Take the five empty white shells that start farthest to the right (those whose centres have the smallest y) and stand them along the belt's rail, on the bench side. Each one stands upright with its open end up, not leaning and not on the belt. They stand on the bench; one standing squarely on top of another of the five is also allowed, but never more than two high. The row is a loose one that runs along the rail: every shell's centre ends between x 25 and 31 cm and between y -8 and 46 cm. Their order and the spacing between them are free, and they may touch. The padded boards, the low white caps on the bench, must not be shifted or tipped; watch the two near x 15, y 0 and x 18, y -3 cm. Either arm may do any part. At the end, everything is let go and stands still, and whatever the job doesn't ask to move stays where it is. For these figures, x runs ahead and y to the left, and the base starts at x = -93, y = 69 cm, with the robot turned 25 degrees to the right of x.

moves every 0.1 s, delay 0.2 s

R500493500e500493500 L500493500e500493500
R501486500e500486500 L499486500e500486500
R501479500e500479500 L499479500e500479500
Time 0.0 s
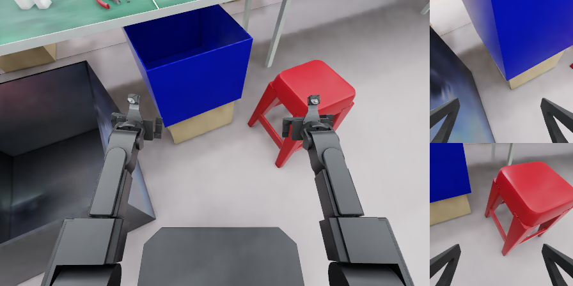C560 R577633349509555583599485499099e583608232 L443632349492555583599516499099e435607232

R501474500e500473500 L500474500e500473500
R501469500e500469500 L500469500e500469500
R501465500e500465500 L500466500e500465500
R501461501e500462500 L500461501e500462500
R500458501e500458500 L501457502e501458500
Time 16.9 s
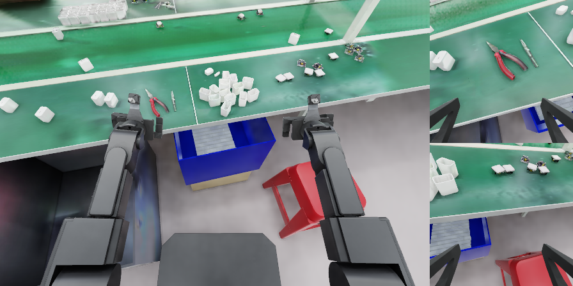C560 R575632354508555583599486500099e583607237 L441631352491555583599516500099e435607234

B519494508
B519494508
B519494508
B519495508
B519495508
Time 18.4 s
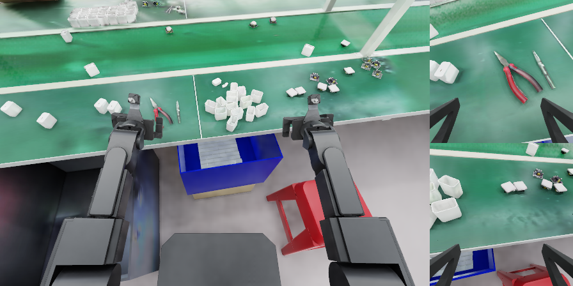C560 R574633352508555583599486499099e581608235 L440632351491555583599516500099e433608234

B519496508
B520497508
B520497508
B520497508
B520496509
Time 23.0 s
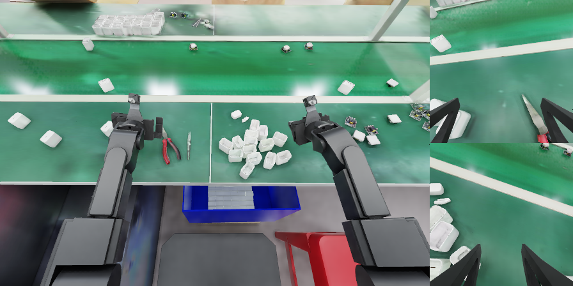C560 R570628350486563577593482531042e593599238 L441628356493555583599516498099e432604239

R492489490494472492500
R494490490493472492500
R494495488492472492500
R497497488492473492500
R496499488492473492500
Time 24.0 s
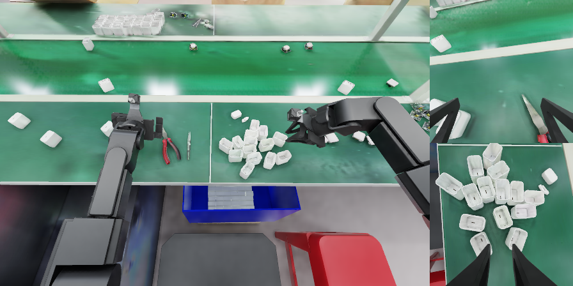C560 R557625332450585515509488599026e616576263 L441628356493555583599516498099e432604239

R492516498492480495500e489478541
R487514500495486498500e493475536
R502512498498491495500
R504505498498499497500
R504501499
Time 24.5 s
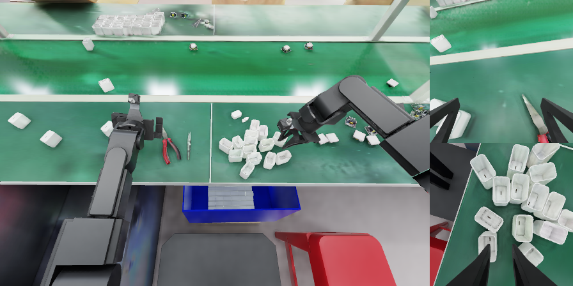C560 R555632330458590488470499595026e613568280 L441628356493555583599516498099e432604239

hold
hold
hold
R503506499
R505512498
R508518496e505488506
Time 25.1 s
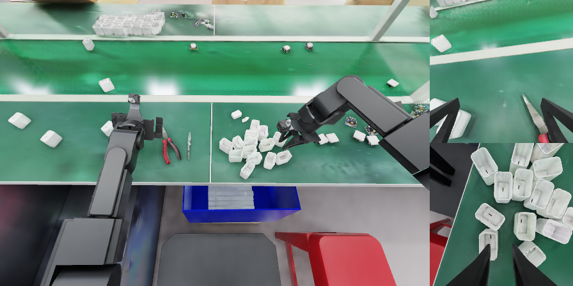C560 R555632330457590487470500596026e612566281 L441628356493555583599516498099e432604239

R509519494e505486507
R512514497499499497500
R510512502
R506511501
R503510500
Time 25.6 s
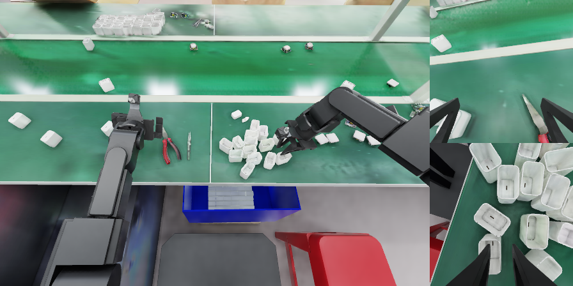C560 R556640328457589486471500596026e613564283 L441628356493555583599516498099e432604239

R501509500
R499508500e497494507
R498505499e498494507
hold
R501498503
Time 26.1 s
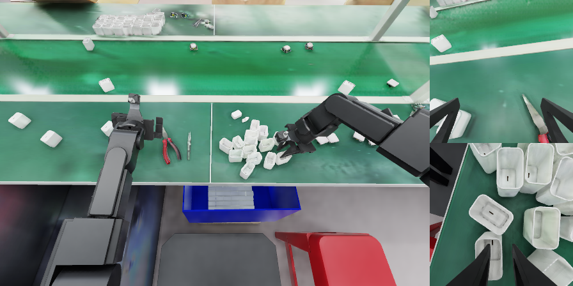C560 R557644328458590487471501596026e612564284 L441628356493555583599516498099e432604239

R500499502
R500499502
hold
hold
hold
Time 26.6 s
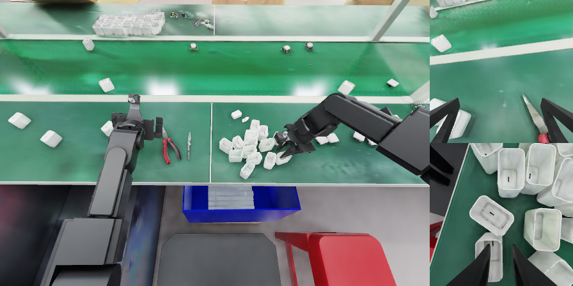C560 R557644328459590487471501596026e612563285 L441628356493555583599516498099e432604239

R500499500500500500474
R500499500500500500474
R500500500500500500487
hold
hold
hold
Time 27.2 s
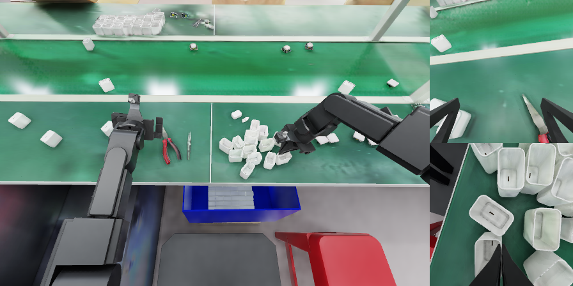C560 R557644328459590487471501596001e612562285 L441628356493555583599516498099e432604239

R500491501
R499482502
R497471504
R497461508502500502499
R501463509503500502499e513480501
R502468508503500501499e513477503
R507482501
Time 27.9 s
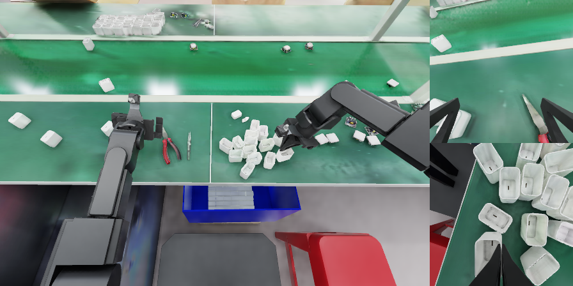C560 R555633329457589486471502596001e614560285 L441628356493555583599516498099e432604239

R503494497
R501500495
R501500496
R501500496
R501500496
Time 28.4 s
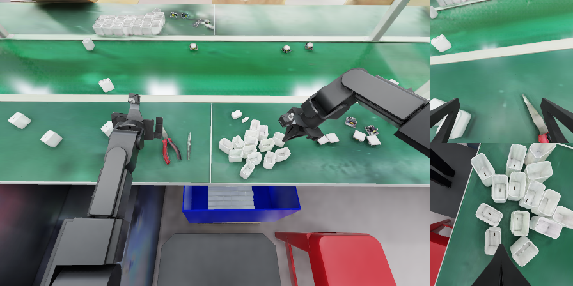C560 R556628331459590487471500596000e616556286 L441628356493555583599516498099e432604239

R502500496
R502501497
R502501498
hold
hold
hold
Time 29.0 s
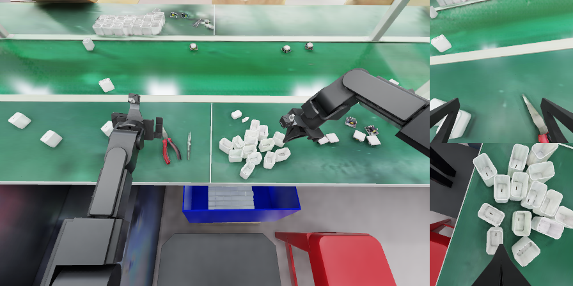C560 R556628330459590487470500595000e616556286 L441628356493555583599516498099e432604239

R502512501500502500516
R504525502500505500516
R504529499499504500513
R501526499
R495512502e492500508
R491504503e493499508
R492499503
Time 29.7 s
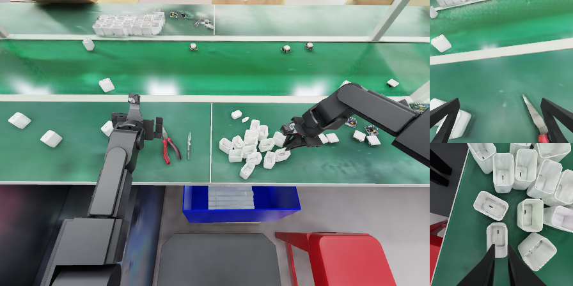C560 R560638330459591489474500597014e616558285 L441628356493555583599516498099e432604239

R493495508
R493496508
R493496508
R494497505
R496498502
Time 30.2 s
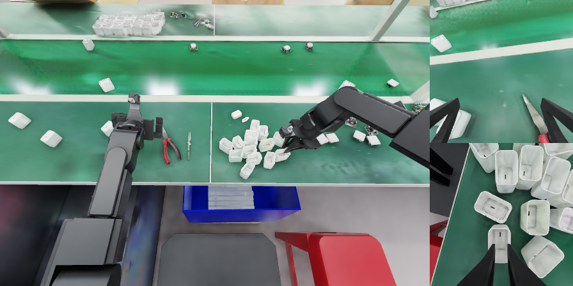C560 R559639329459590488474501597014e615558285 L441628356493555583599516498099e432604239

R498499501
R498499501
hold
hold
hold
hold
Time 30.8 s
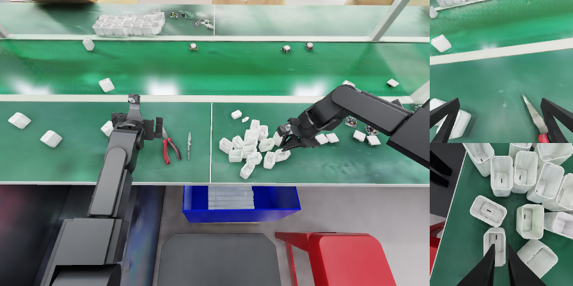C560 R558639330459590488474500597014e614558286 L441628356493555583599516498099e432604239

R498504502500498500500
R497509502500496500500
R498512501500497498500
R500512499
R503511499
R504510497
R502507497
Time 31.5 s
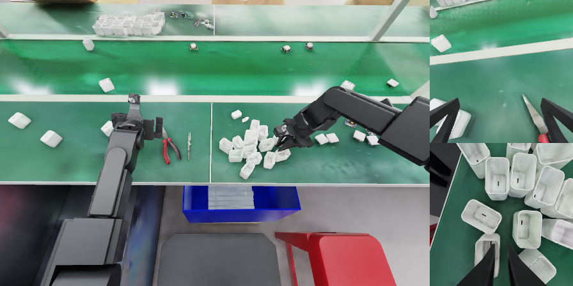C560 R556642332457590487471500596014e611559289 L441628356493555583599516498099e432604239

R502505496
R502504496
R503504496
R503504496
R503504497
R501502497
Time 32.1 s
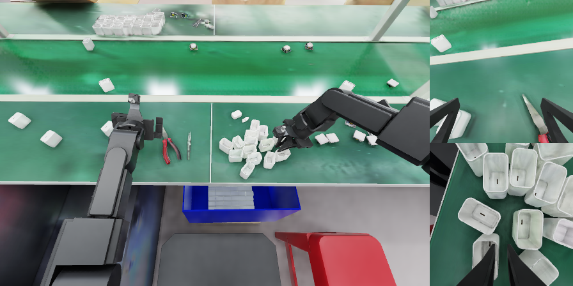C560 R556643332458590488471500596014e611559289 L441628356493555583599516498099e432604239

R501502498
R501501498
R501501498
R500501498
hold
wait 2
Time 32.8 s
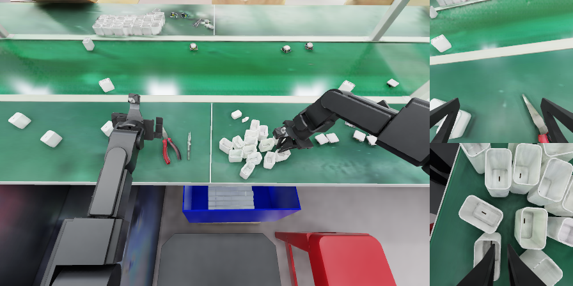C560 R556644331459590487471500596014e611559289 L441628356493555583599516498099e432604239

hold
R500500500500499500485
R500500500500499500485
hold
R499498501
R499498501
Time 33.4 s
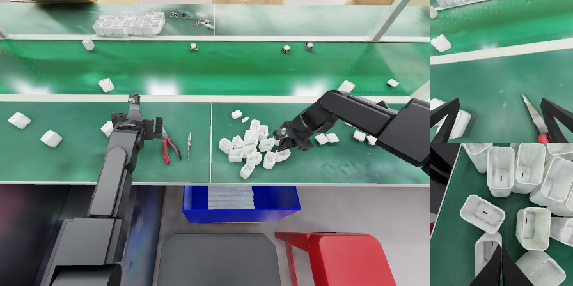C560 R556644331459590487470500595001e611559289 L441628356493555583599516498099e432604239

R500498501
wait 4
R500491500
R500483500
R499470503
R501460507
R507460509503502501499
R507465508503502501499
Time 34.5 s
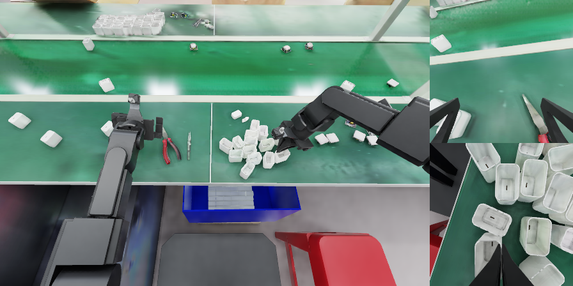C560 R554639329460590484469504595001e611558289 L441628356493555583599516498099e432604239

R505479505e510484500
R505488505e506486502
R509494502
R507497500
R507497500
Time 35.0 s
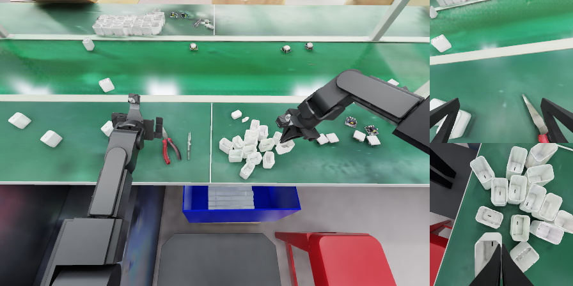C560 R554629331459590486470501595001e615554289 L441628356493555583599516498099e432604239

R507496500
R506497501
R502497501
R500498501
R500498501
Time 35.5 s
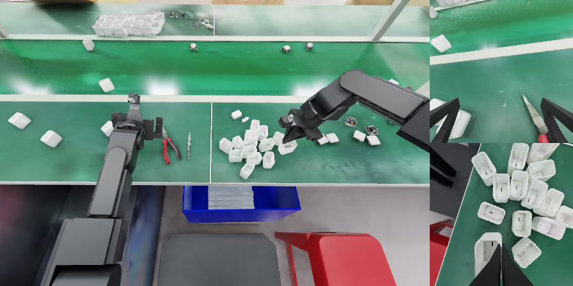C560 R556629331459590487471501596001e616553288 L441628356493555583599516498099e432604239

R500498501
R500498501
R500498501
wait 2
R508499508500508500499
R517499516500517500499
R531502526500526499499
R539506527498532499499
R541508526497533499499
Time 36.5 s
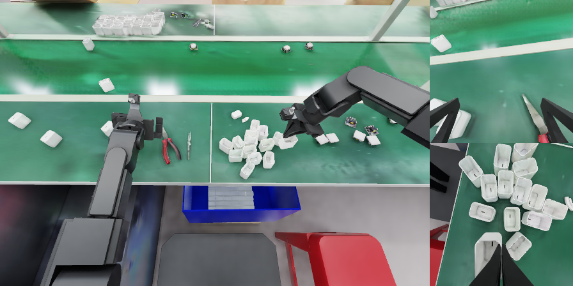C560 R558626336456590494485499599001e618552287 L441628356493555583599516498099e432604239

R539508526498532499499
R538507527499532499499
R537507526498532500499
R537509525498532500499
R537510526499532499499
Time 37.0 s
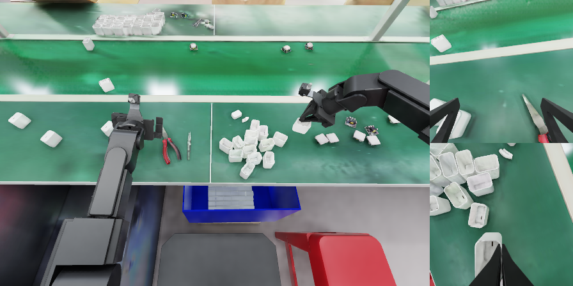C560 R577627354461590520546500589001e622554281 L441628356493555583599516498099e432604239

R534512524499531500499
R530513524498531501499
R526515525498531502499
R519517526499530503499
R519520525499530502499
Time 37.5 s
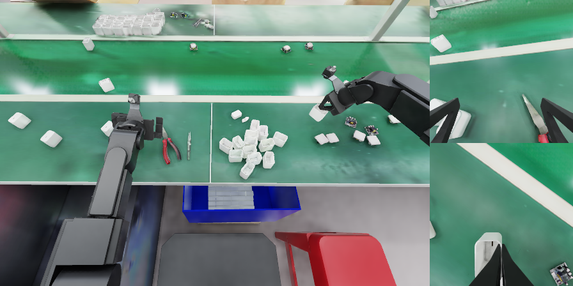C560 R598629369481590538588498547001e620556281 L441628356493555583599516498099e432604239

R522522526498531502499
R517525523499525502499
R512527520499520502499
R506529506497511501499
R503527499497505501499
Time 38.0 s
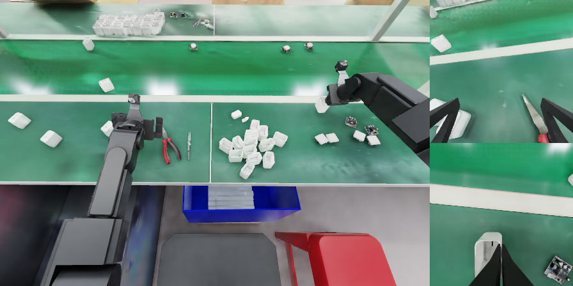C560 R609637382499590545600500503001e610560289 L441628356493555583599516498099e432604239

R502518495
R500511495497501499499
R494506498
R494505498
R494505498
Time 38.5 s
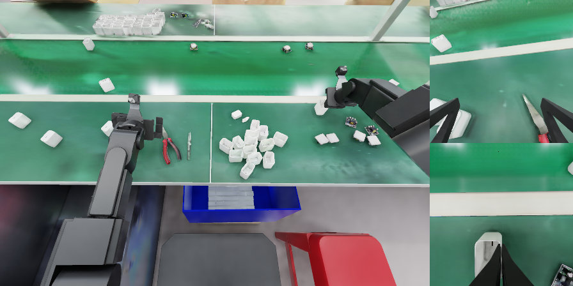C560 R612643382500590544600501498001e603559295 L441628356493555583599516498099e432604239

R493505499
R493505499
R494503499
R498501500
hold
hold
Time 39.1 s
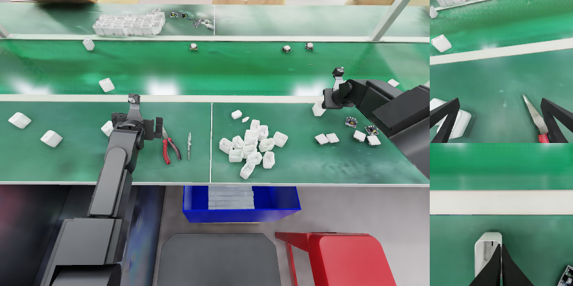C560 R610644382500590543600501499001e602560295 L441628356493555583599516498099e432604239

hold
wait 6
R500499500500500500514
R500499500500500500512
R500499500500500500509
hold
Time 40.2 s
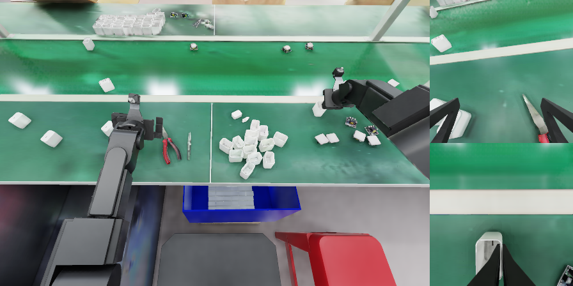C560 R610644382500591542600501499007e602560295 L441628356493555583599516498099e432604239

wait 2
R500489500
R500478500
R493462497502492501500
R492454489502486501500
R475466478503478501519
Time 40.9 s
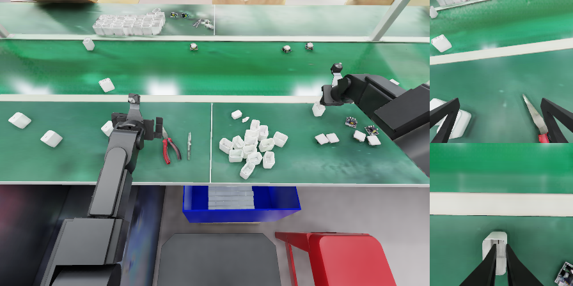C560 R607637381499592540600500504011e607560291 L441628356493555583599516498099e432604239

R457482470503472502519
R445498461500470502511
R446501458500471501500
R452498459500471500500
R455498459500471499500
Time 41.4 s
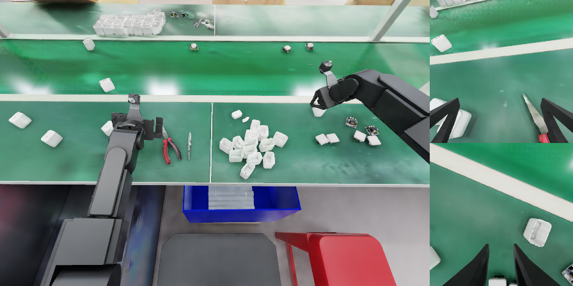C560 R586629367479590537588502547029e618561280 L441628356493555583599516498099e432604239

R457499462500473499500e504505489
R457501462500474500500e500507492
R468513473500482501500
R477522485500487501500
R486527491498494501500
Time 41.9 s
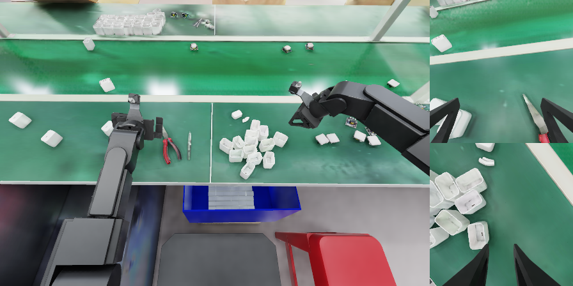C560 R566629352466591525560500580030e619563276 L441628356493555583599516498099e432604239

R496526496
R503515497
R505510496
R502506495
R501505496
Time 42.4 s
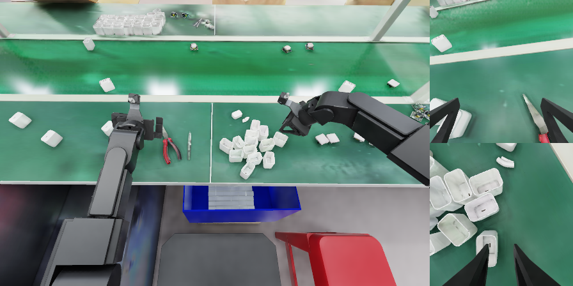C560 R561637350463590523552500585030e616565278 L441628356493555583599516498099e432604239

R501505496
R501505496
R501504496
R500503497
hold
hold
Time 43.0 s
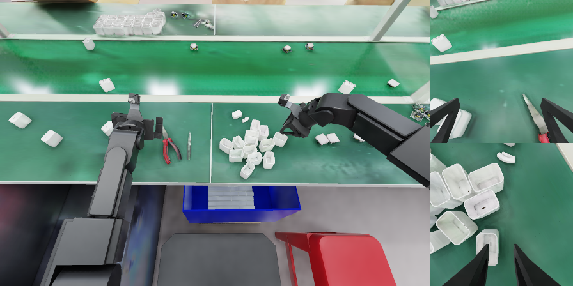C560 R561638349463590522553501585030e616566278 L441628356493555583599516498099e432604239

hold
R499505500
R500510499500502500500
R500513498
R501512498
R501509500
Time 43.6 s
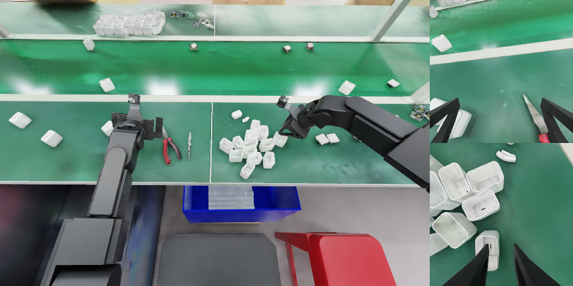C560 R561640349463590523554501584030e615566278 L441628356493555583599516498099e432604239

R501507501
R500503501
hold
hold
hold
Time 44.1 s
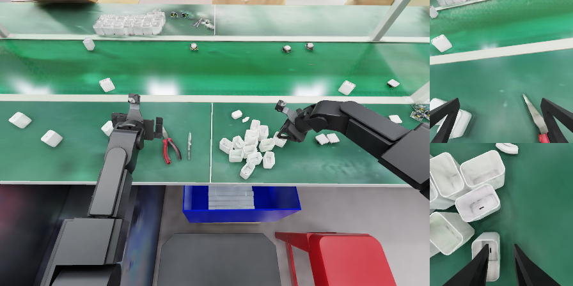C560 R561644349463590522554501584030e614568278 L441628356493555583599516498099e432604239

hold
R501499500500500499470
R501499501501500499470
R500499501501499500484
hold
hold
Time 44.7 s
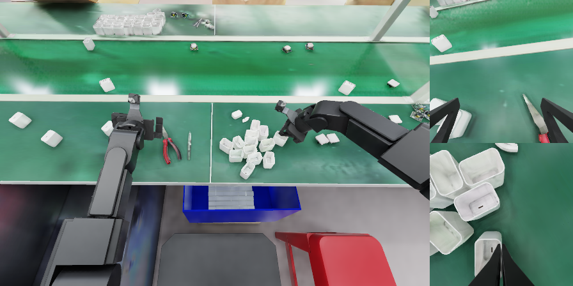C560 R561644349464591523554501584001e614568278 L441628356493555583599516498099e432604239

R501498501
R501490501
R501482502
R501469503
R506460506
R510458511503501501498
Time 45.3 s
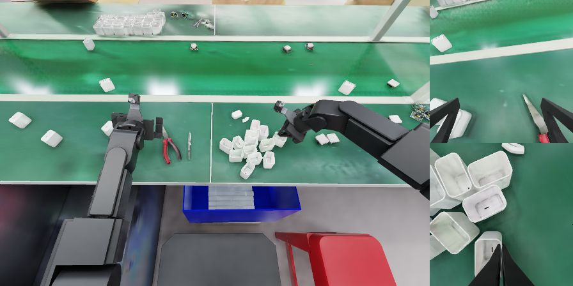C560 R559642346464591519553503585002e615567278 L441628356493555583599516498099e432604239

R508461511504501501498
R504476507503501501498
R504486504
R505491504
R505491504
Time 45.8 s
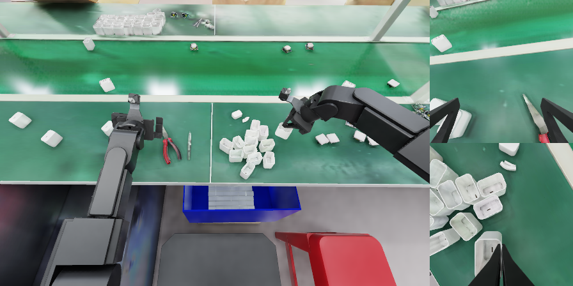C560 R560631348464591521553501585002e618564277 L441628356493555583599516498099e432604239

R505491504
R505491504
R505493503
R503495502
R501497501
R500498501
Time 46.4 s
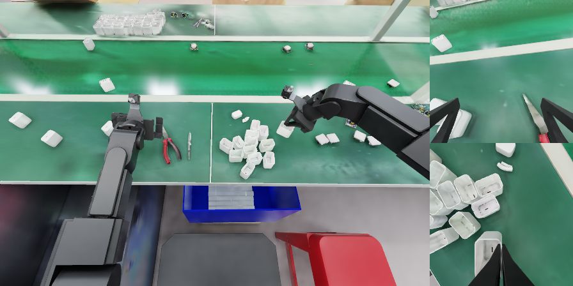C560 R562630349464591522554501584002e619563277 L441628356493555583599516498099e432604239

hold
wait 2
R509502509500508500498
R519504518500517500498
R529509526499526500498
R535515530498531500498
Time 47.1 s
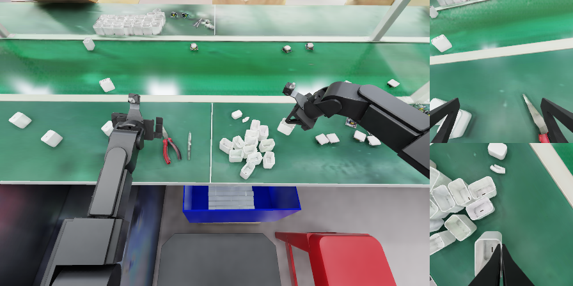C560 R564628353465590526560500580002e618563277 L441628356493555583599516498099e432604239

R533519530497532501498
R527521529497532502498
R526521530498532502498
R529520532498532501498
R524522529499526501498
